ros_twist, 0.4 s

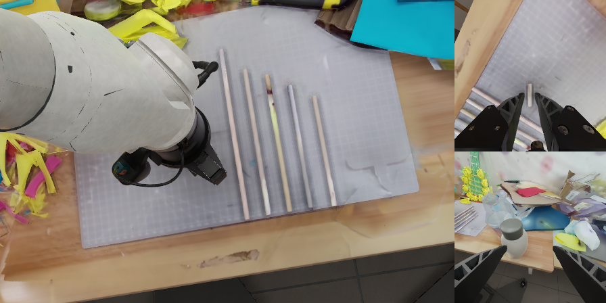R 259 -410 164, 76 31 -57, 38 -93 1, 82. L 343 167 24, 0 -1 -100, 70 72 -1, 20. Camera 147 -2 872, 23 15 -96, 3 -99 -14

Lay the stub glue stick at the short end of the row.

right_twist: {linear: {x: 0.000, y: 0.000, z: 0.000}, angular: {x: 0.00, y: 0.00, z: 0.00}}
right_gripper: {position: 0.082}
left_twist: {linear: {x: 0.000, y: -0.001, z: -0.018}, angular: {x: 0.00, y: 0.00, z: 0.00}}
left_gripper: {position: 0.017}
